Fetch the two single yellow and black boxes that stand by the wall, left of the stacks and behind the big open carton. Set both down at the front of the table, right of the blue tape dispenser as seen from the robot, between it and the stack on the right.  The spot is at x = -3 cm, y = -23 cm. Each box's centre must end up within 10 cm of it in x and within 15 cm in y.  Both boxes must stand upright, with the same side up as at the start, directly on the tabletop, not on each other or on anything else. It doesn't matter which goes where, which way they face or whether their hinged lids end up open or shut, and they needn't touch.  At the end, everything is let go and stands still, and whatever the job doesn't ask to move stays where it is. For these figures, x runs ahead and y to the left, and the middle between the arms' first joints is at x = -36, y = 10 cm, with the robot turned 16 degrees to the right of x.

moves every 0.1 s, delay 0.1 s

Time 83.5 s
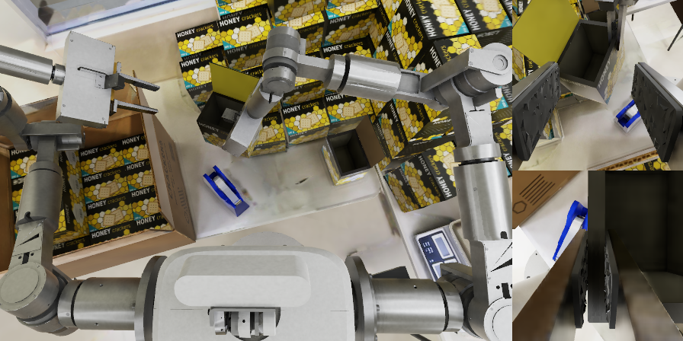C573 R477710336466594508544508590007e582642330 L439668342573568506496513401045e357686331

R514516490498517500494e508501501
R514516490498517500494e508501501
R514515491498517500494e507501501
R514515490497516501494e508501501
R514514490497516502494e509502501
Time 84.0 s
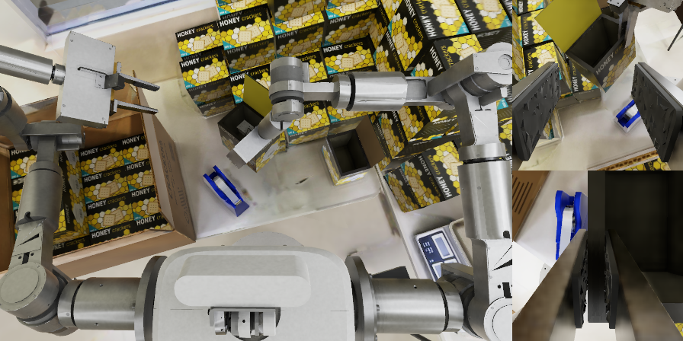C573 R484718331470594514568511572007e585643330 L439668342573568506496513401045e357686331

R514513490498516502494e508502501
R513513490498514502494e507501501
R513512490498513502494e507501500
R512510491498513502494e506501500
R511509491498511502494e505501500
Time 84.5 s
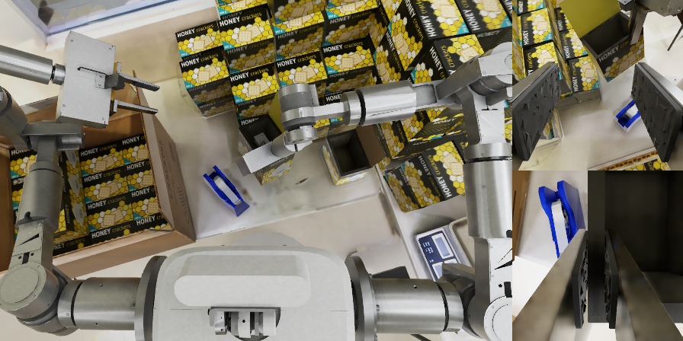C573 R492725326471594518586517549008e590643331 L439668342573568506496513401045e357686331

R510509492498509502494e505501500
R508507493499508502494e504501500
R506505495499507501494e502500500
R505504496499505501494e501500500
R503502498e502500500
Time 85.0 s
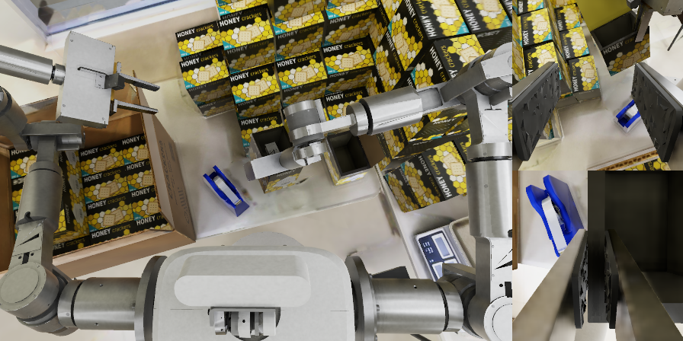C573 R497730321472594520592521532008e592644331 L439668342573568506496513401045e357686331

Re500500500
hold
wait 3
R503507501501501499494e498501500
R510526503503503496494e492504501
R520547506505504493494e487508502
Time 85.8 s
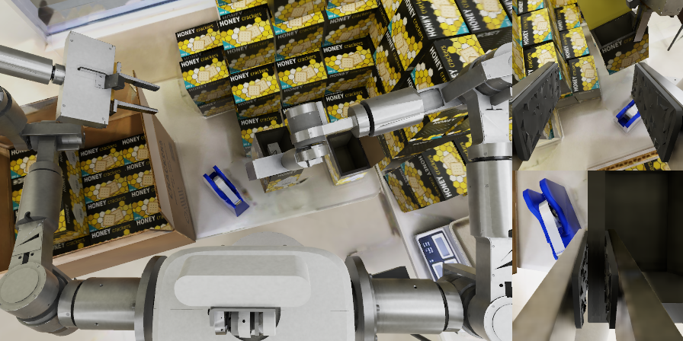C573 R498732322473594522594520529007e592644331 L439668342573568506496513401045e357686331

R529559506507504492494e483511502
R534563505508503492494e480512502
R536559504508501493494e480512501
R533549502508499494494e481510501
R526536501506499496494e484508500
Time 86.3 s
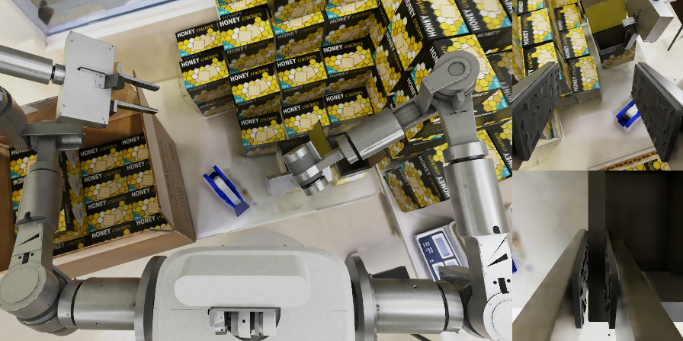C573 R515762325487592536597504524007e583649332 L439668342573568506496513401045e357686331

R516521500503499498494e491505500
R506508500e497502500
hold
hold
hold
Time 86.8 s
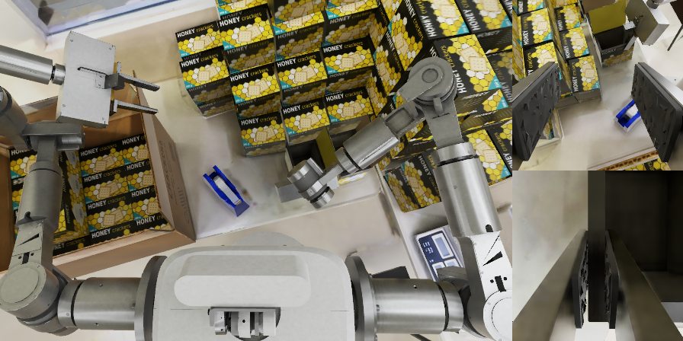C573 R521770325489591540597500526007e579652332 L439668342573568506496513401045e357686331

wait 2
R500502500
R500502500
R500502499
R500503500e506512503
R500503500e508514503
R500503499
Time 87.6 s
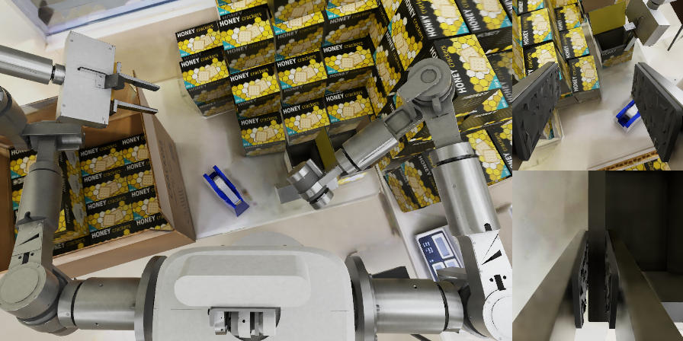C573 R520771324489591540596500527007e579654332 L439668342573568506496513401045e357686331

R500500500
R500500500
hold
R500500499
hold
R500500500500500500534
R500500500500500500534
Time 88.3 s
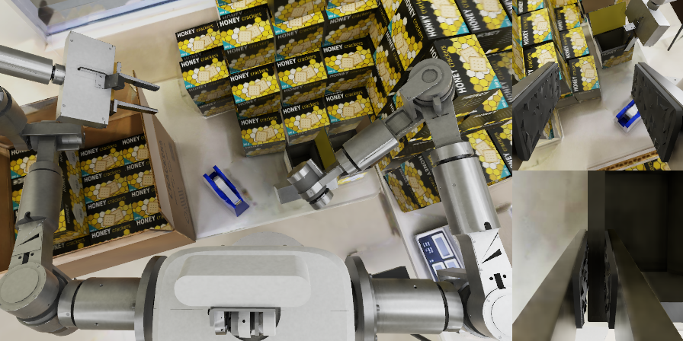C573 R520771324489591540596500527007e580656333 L439668342573568506496513401045e357686331

R500500500500500500519
hold
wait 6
R498490499500501500500e499496499
R494464496502503500500e499487497
R492438492504505500500e497478495
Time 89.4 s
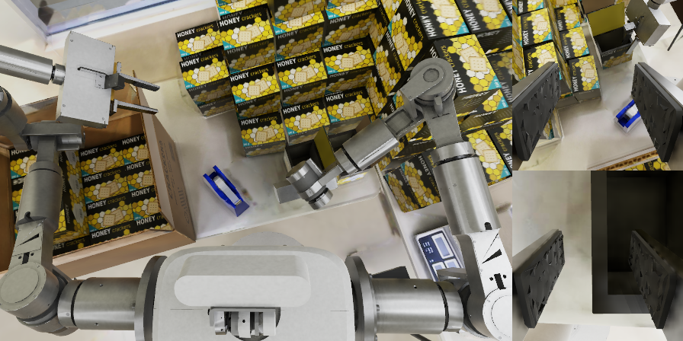C573 R519767324489591541597500525040e580654332 L439668342573568506496513401045e357686331

R493425488504505499500e497472493
R497430488504503499500e497473493
R501453492503501499500e499482495
R501482497e500493498
R500497500
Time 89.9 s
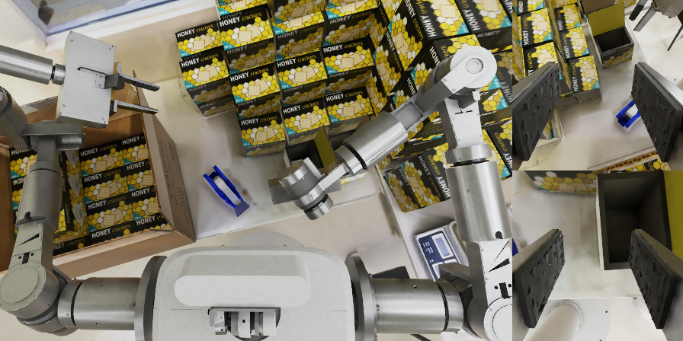C573 R517737319493588547598497520040e579643330 L439668342573568506496513401045e357686331

hold
hold
hold
hold
hold
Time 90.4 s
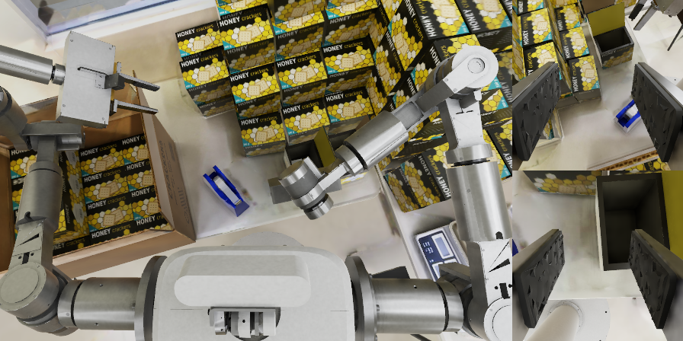C573 R518736320493588547598497520040e579643330 L439668342573568506496513401045e357686331

hold
hold
hold
hold
hold
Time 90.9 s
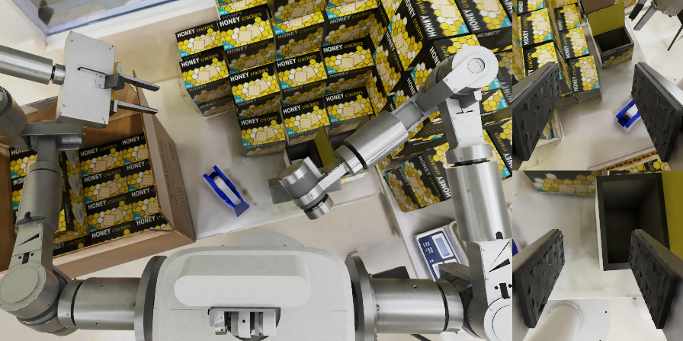C573 R518736320493588547598497520040e579643330 L439668342573568506496513401045e357686331

hold
hold
hold
hold
hold
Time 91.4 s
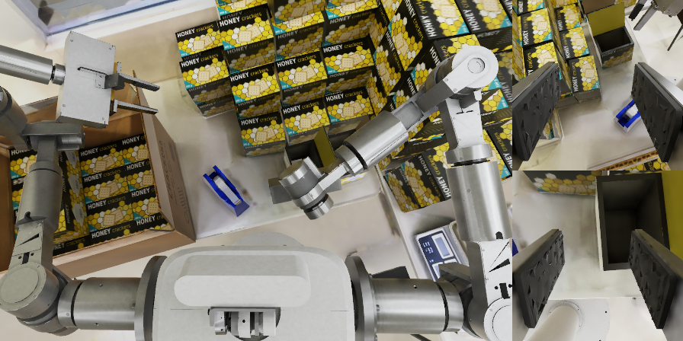C573 R518736320493588547598497520040e579643330 L439668342573568506496513401045e357686331

done
